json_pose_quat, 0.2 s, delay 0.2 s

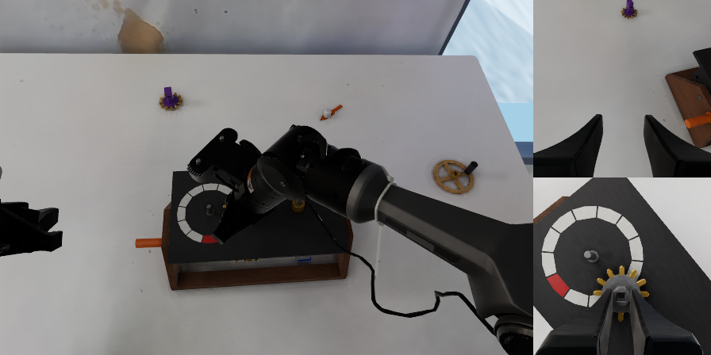R 281 26 145, 24 28 -93, 79 -61 2, 16. L 242 311 197, 65 -15 -75, -21 -98 1, 39. Camera 2 4 683, 52 -3 -85, -2 -100 2
{"right": {"position": [0.281, 0.026, 0.145], "rotation": [0.074, -0.881, -0.435, -0.172], "gripper": 0.016}, "left": {"position": [0.242, 0.311, 0.197], "rotation": [0.041, 0.930, -0.099, 0.352], "gripper": 0.039}}

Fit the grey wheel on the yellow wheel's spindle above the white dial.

{"right": {"position": [0.282, 0.027, 0.142], "rotation": [0.075, -0.881, -0.434, -0.173], "gripper": 0.000}, "left": {"gripper": 0.040}}
